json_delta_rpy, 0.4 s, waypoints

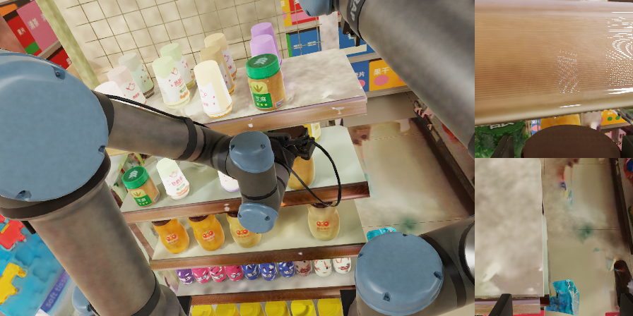R 378 -309 937, 47 -1 -88, 0 -100 2, 88. L 426 -98 713, 97 -24 -5, -24 -97 0, 88. Camera -287 -150 1231, 75 22 -62, 8 -97 -24

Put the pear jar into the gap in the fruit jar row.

{"left": {"position": {"x": 6.4, "y": -1.6, "z": -0.1}, "rotation": {"roll": 0.0, "pitch": 0.1, "yaw": -0.1}, "grip": 0.54}}
